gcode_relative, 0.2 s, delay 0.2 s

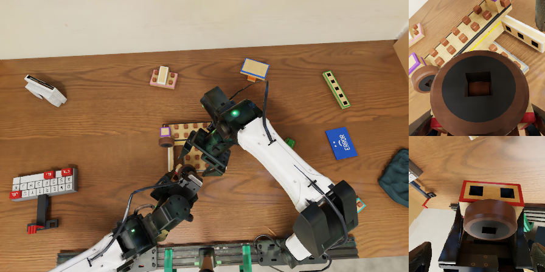R 234 26 206, -28 61 -74, -52 -75 -41, 76. L 213 61 143, 78 -29 -56, -55 -75 -38, 64. Camera 48 -5 911, 35 0 -94, -4 -100 -1

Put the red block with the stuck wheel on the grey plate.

T1 G91 G1 X-1.4 Y3.0 Z-4.9 A0.2 B0.0 C0.1 S77.5
T2 G91 G1 X-1.5 Y-1.4 Z-1.7 A0.1 B0.4 C-0.7 S23.2
